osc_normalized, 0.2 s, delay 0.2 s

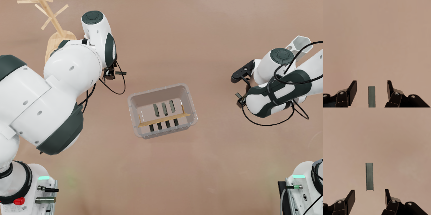R 320 -325 16, 0 1 -100, 60 -80 -1, 55. L 474 242 15, 1 0 -100, 100 -9 1, 56. Camera -93 20 1037, 36 1 -93, -1 -100 -1

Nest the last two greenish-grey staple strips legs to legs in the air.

[0.000, 0.000, 0.000, 0.000, 0.000, 0.000, 0.71, 0.000, 0.000, 0.000, 0.000, 0.000, 0.000, 0.68]
